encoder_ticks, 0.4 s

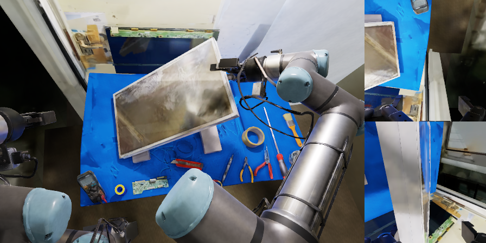R joints 41 -99 104 -73 -40 -48, 484 -266 359, 42 68 -60, 0 67 75, 88. L joints 73 -127 113 -103 -81 -16, 369 290 419, 49 1 -87, -2 100 0, 87. Camera 82 -8 983, 36 -15 -92, -19 -98 9
2514,918,3226,1217,1588,1506,88,2878,597,3328,873,1126,1871,87

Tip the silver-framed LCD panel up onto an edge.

2804,821,3135,995,1433,1918,88,2878,597,3328,873,1126,1871,87
